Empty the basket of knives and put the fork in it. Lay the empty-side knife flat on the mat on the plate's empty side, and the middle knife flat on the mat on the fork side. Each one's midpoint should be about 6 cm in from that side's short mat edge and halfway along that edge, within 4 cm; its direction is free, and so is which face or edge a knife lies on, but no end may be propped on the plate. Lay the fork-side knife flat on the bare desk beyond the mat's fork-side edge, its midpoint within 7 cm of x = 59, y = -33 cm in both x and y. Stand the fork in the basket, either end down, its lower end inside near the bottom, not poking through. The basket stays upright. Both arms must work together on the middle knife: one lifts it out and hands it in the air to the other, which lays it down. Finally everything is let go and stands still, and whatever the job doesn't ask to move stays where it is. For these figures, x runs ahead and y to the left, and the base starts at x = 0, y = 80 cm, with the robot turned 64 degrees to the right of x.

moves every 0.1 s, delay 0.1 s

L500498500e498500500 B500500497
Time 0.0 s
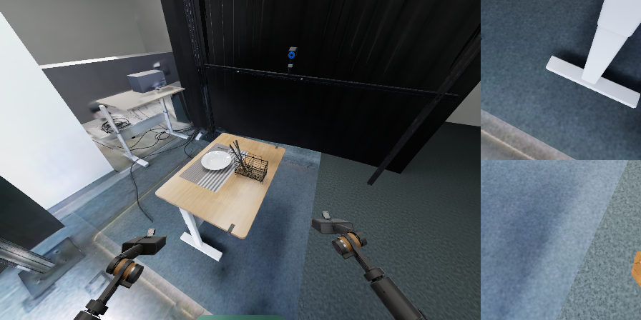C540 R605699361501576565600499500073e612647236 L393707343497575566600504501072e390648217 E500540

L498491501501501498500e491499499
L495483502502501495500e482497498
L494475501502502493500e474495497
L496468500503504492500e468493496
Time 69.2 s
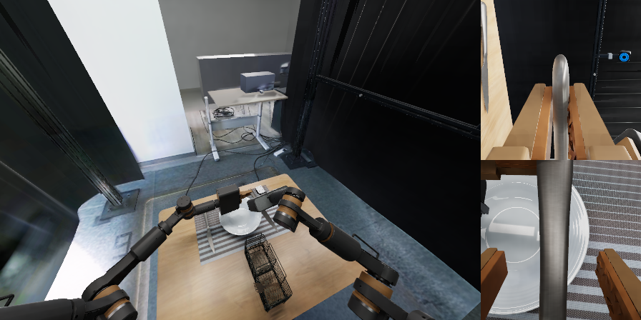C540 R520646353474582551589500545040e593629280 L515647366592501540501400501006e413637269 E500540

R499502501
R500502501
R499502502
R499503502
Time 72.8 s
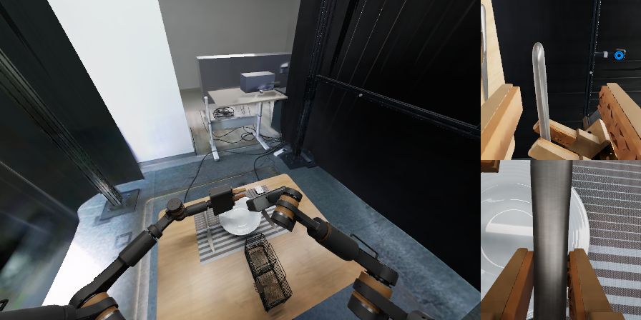C540 R519649355474582551589500545014e593629280 L507643363592500540500400500033e405640266 E500540

L493492497
L493493497
L493492496
L496495498
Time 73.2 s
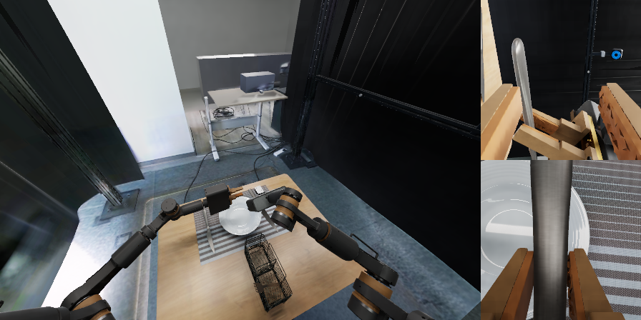C540 R519649355474582551589500545014e593629280 L503640361592500540500400500033e401640265 E500540

hold
hold
hold
R502506506501501501490e503501499
R508521521502503501490e509502498
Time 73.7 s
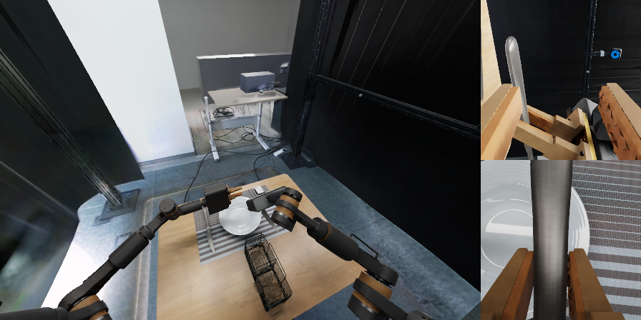C540 R518649355473581552589501546014e594629280 L503639361592500540500400500033e400640264 E500540

R518538536502505501490e514502499
R528549544503506501490e518503498
R535551543503506501490e519503497
R535544535503505500490e516502497
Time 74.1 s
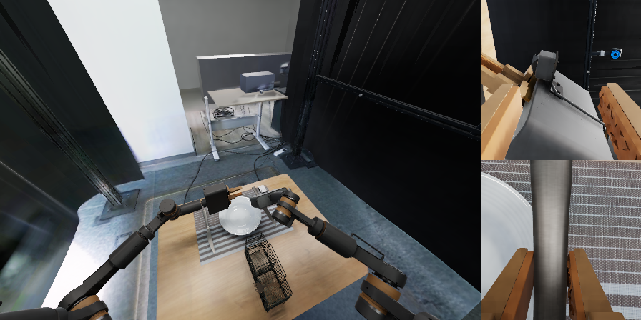C540 R526665371475578557592501540014e599630279 L503639361592500540500400500033e400640264 E500540

R526528521502503499490e510501498
R512511507e505501499
R502502501
hold
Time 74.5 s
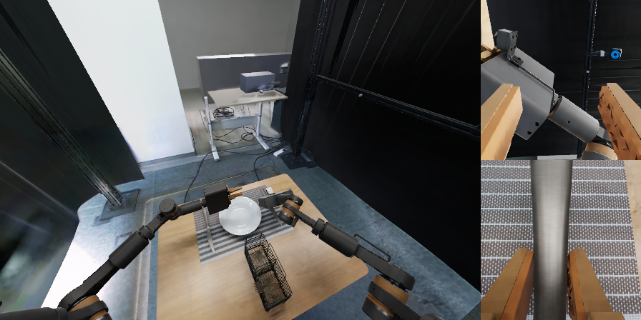C540 R536677379478578559594500535014e603631278 L503639361592500540500400500033e400640264 E500540

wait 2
R500505500
R500510500
R499509500
R500509500
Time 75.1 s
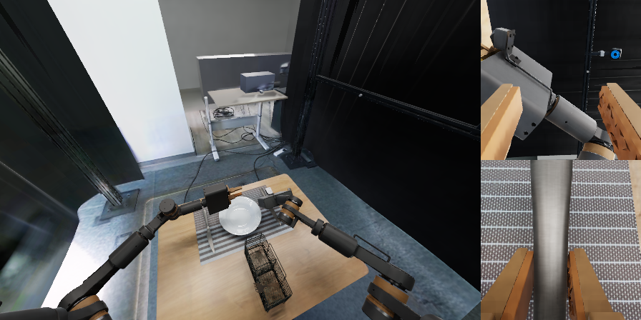C540 R535678379477577560593500536014e603631278 L503639361592500540500400500033e400640264 E500540

R499508500
R499507499
R500506499
R500507500
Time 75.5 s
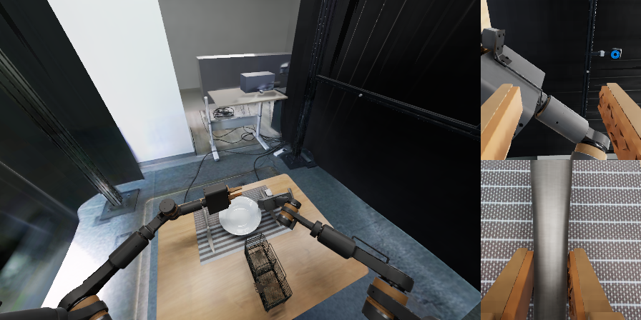C540 R535681379477577560593500536014e602631277 L503639361592500540500400500033e400640264 E500540

R500504500500500500519
R500501500500500500519
R500500500500500500514
hold
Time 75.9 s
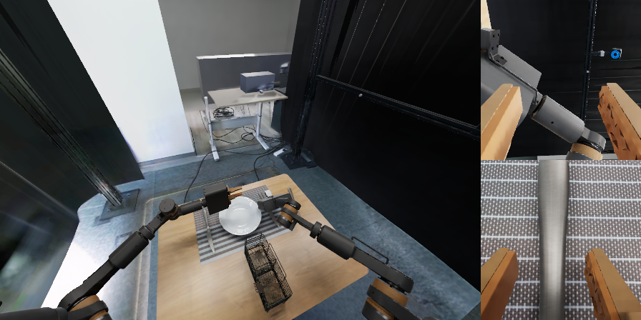C540 R535682379477577560593500536031e602632277 L503639361592500540500400500033e400640264 E500540

hold
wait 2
R500494500
R500488499
R500486499
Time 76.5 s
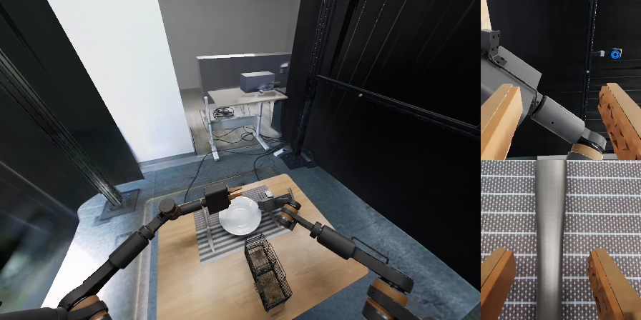C540 R535682378478577559593499536032e602631277 L503639361592500540500400500033e400640264 E500540

R500489500
R501489498
R502488496
R502488496
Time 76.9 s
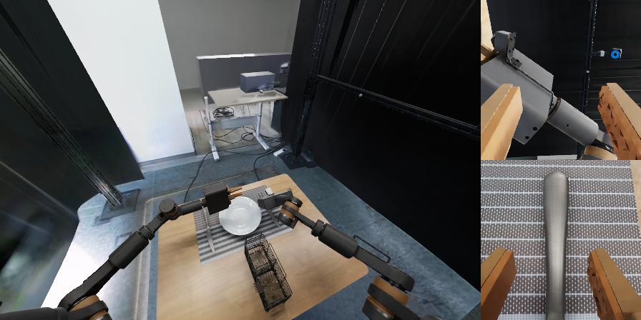C540 R535676378478577559593500535032e603631278 L503639361592500540500400500033e400640264 E500540

R501489496
R501489495
R502489494
R502488494
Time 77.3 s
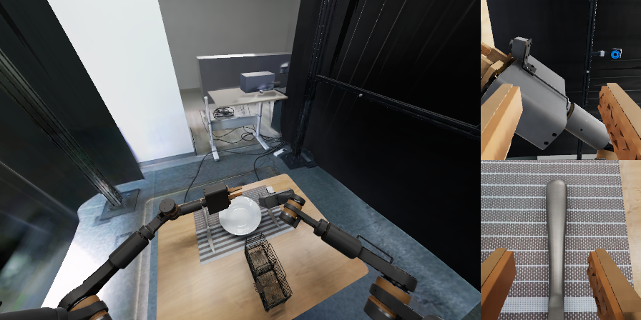C540 R536671376478577560594500535032e604631278 L503639361592500540500400500033e400640264 E500540

R502488494
R502488494
R502491496
R501497499
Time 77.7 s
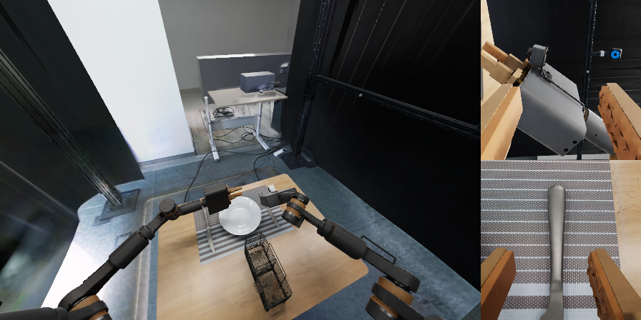C540 R537665373478577560594500535032e606631278 L503639361592500540500400500033e400640264 E500540

hold
hold
hold
hold
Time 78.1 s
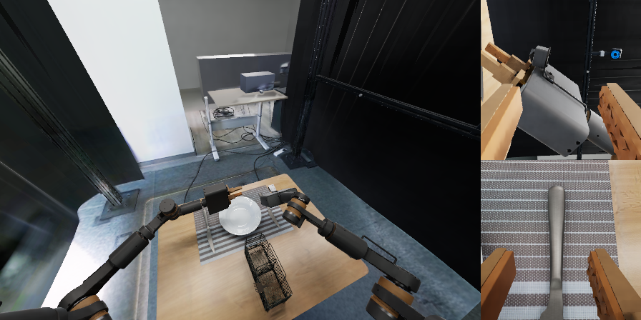C540 R537665373478577560594500535032e606631278 L503639361592500540500400500033e400640264 E500540

hold
hold
hold
hold
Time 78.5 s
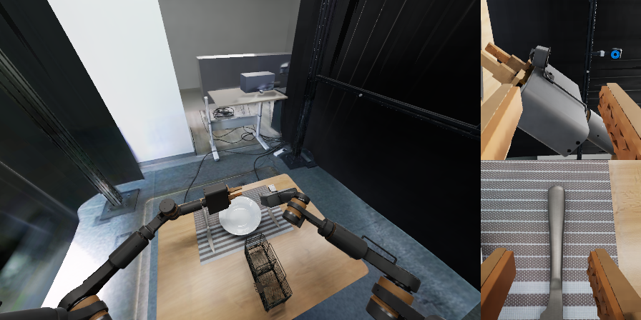C540 R537665373478577560593499535032e606631278 L503639361592500540500400500033e400640264 E500540

hold
hold
hold
hold
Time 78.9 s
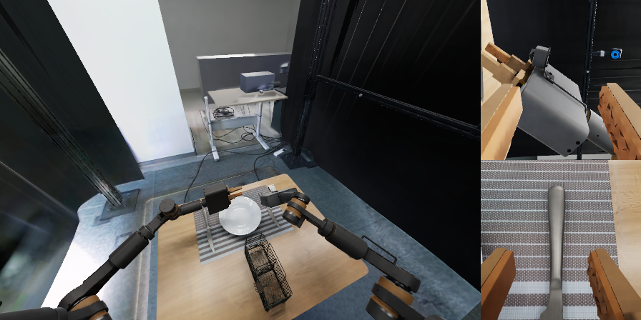C540 R537665373478577560593499536032e606631278 L503639361592500540500400500033e400640264 E500540

done
